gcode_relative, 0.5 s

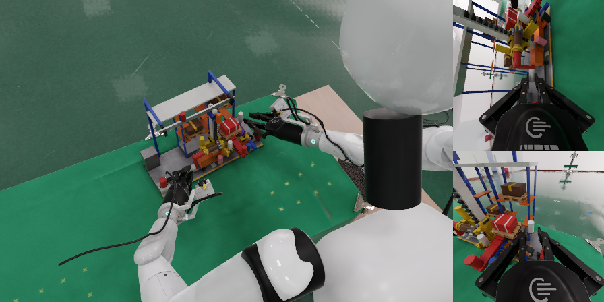R 628 -87 142, 84 42 -35, 45 -89 0, 28. L 545 175 101, 75 -48 -45, -55 -8 -83, 16. Camera -133 351 1196, 52 -24 -82, -42 -91 0

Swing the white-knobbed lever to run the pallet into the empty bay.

T1 G91 G1 X3.1 Y2.2 Z-1.2 A0.0 B0.0 C0.0 S28.3
T2 G91 G1 X5.4 Y-0.2 Z-1.1 A0.0 B1.8 C-0.2 S0.0
